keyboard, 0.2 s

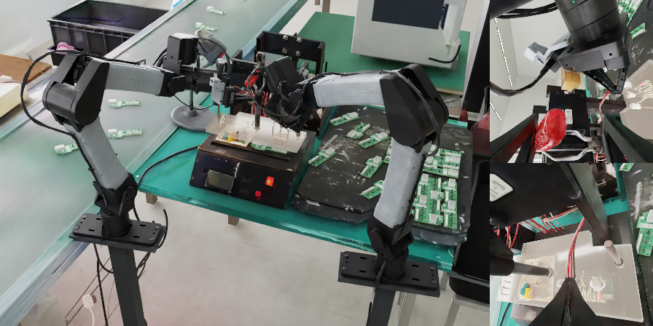R 97 699 1189, -6 63 78, 84 46 -30, 0. L 18 615 1188, 98 17 8, -14 96 -24, 59. Camera 883, 0 58 82, 100 0 0

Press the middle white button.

R> a1 f8 k1 l1 L> x1
